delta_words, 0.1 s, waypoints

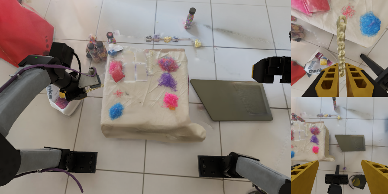R 359 422 212, -2 89 45, 100 3 -1, 93. L -256 642 230, 12 99 4, 37 0 -93, 11. Camera 962, 0 95 31, 100 0 0

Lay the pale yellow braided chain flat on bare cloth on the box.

R right 0 L right 53 down 8 near 16 cw 1 close 11
